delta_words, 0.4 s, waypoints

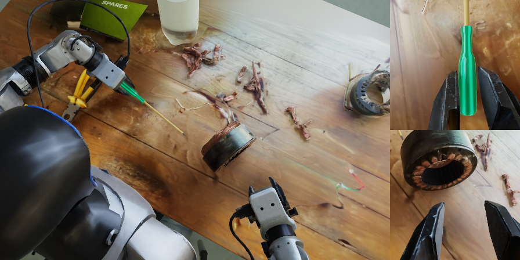R 139 633 70, -13 55 82, 90 -28 33, 37. L -168 726 326, 58 77 -28, -62 19 -76, 17. Camera 769, 0 96 29, 100 0 0

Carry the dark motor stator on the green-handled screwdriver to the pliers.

R right 0 tipaway 0 close 1 L right 90 up 39 away 39 tipaway 14 cw 13 tipright 14 close 17
